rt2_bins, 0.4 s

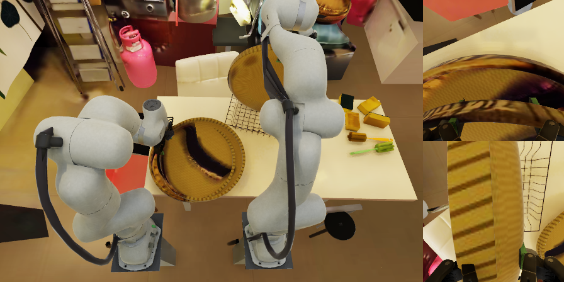R 669 -347 388, -1 1 -100, -97 25 1, 53. L 398 186 72, 0 0 -100, 94 -35 0, 87. Camera -191 -16 1193, 48 -2 -88, -2 -100 2

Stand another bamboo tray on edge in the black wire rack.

0 128 128 128 128 128 128 40 131 136 142 128 128 128 1
